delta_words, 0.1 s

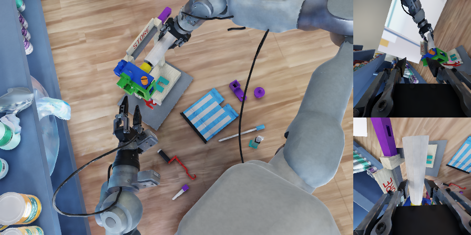R -42 1069 572, -46 89 0, 76 39 -52, 42. L -123 893 293, 1 22 98, 46 87 -20, 53. Camera 1433, 0 96 27, 100 0 0

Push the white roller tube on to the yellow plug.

R left 3 near 5 tipaway 0 close 42 L right 0 tipaway 0 close 1
